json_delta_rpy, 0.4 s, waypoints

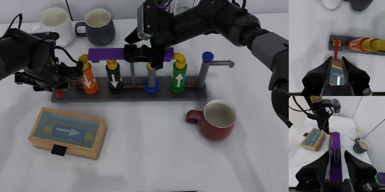R 418 36 186, 5 81 -59, 99 4 14, 44. L 361 223 111, 25 5 -97, 13 -99 -1, 27. Camera -23 -13 719, 50 3 -86, 2 -100 -2

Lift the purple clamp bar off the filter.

{"right": {"position": {"x": -0.5, "y": 1.4, "z": -11.5}, "rotation": {"roll": -0.1, "pitch": -0.2, "yaw": -0.3}, "grip": 0.45}, "left": {"position": {"x": -0.1, "y": -0.2, "z": -0.1}, "rotation": {"roll": -0.1, "pitch": 0.0, "yaw": 0.1}, "grip": 0.28}}
